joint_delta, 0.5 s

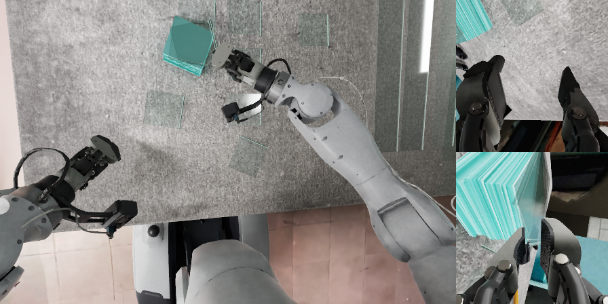R joints -51 -72 34 -54 -150 9 -26, 504 27 106, 47 83 -29, 15 25 96, 14. L joints 51 -2 -11 -124 122 -16 -1, 289 271 165, 41 -41 -82, -57 58 -57, 47. Camera 347 132 711, -11 -21 -97, -1 -98 21

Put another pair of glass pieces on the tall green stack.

R561521466374480197549512 L500500500500500500500501
